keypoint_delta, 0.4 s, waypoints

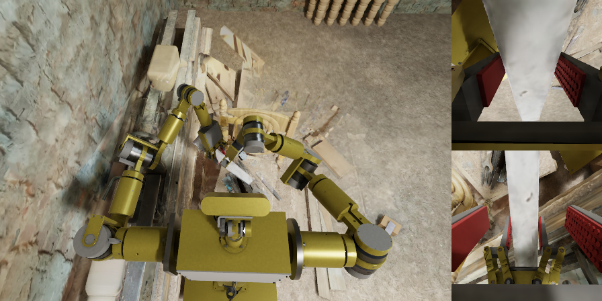R 14 977 548, -20 97 16, -64 0 -77, 74. L -31 1045 590, 25 94 -23, 64 2 77, 50. Camera 1445, 0 86 52, 100 1 0

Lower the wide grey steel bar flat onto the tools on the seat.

R497507502504500504497501497 L501495500489499486514500517
